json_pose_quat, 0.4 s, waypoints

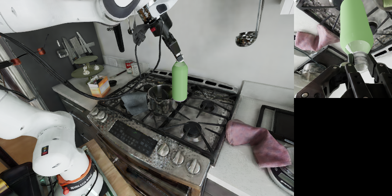R 494 -126 387, 40 -27 -87, 56 83 0, 26. Camera 53 -485 583, 49 67 -56, 76 -64 -10
{"arm": {"position": [0.494, -0.126, 0.387], "rotation": [0.240, 0.285, 0.925, -0.073], "gripper": 0.026}}

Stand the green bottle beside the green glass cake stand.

{"arm": {"position": [0.443, 0.041, 0.398], "rotation": [0.236, 0.209, 0.948, -0.052], "gripper": 0.000}}
